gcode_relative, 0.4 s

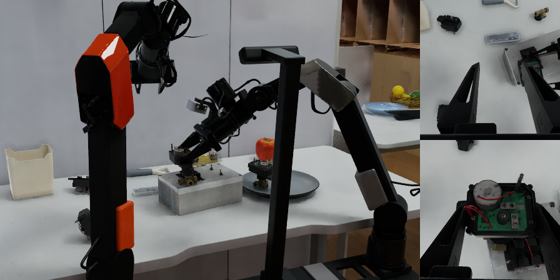R 269 92 152, 3 85 -53, 100 -3 0, 65. L 255 176 322, 75 -12 -65, -17 -99 -1, 43. Camera -902 494 528, 89 -36 -26, -38 -93 0

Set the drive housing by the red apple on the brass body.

T1 G91 G1 X-0.5 Y-2.0 Z-2.1 A0.0 B0.0 C0.0 S51.2
T2 G91 G1 X0.0 Y0.0 Z0.0 A0.0 B0.0 C0.0 S44.2
